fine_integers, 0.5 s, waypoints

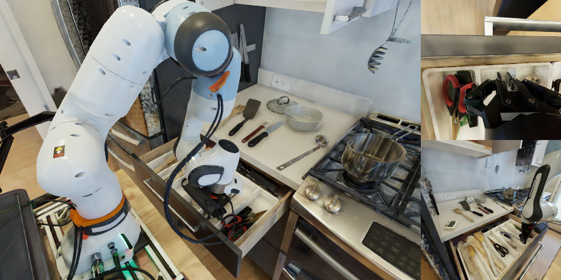R 308 -40 -128, -18 14 -97, -2 99 14, 21. Camera -34 -491 652, 51 62 -60, 76 -65 -3
30805,-3962,-12794,483,-29533,-2103,2094

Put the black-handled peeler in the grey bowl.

33101,-4532,-14043,575,-29564,-1279,2063
